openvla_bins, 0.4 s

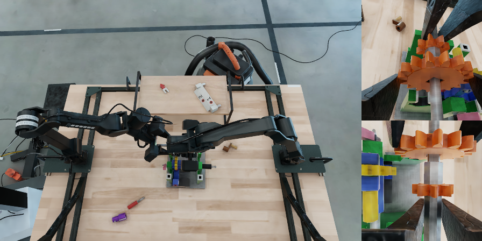R 20 101 925, -24 14 96, 3 -99 15, 16. L -45 99 931, 81 42 41, -5 74 -67, 69. Camera 1042, -2 -43 -90

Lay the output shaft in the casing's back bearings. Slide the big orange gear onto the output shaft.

128 128 128 128 128 128 1 133 129 128 128 128 128 184
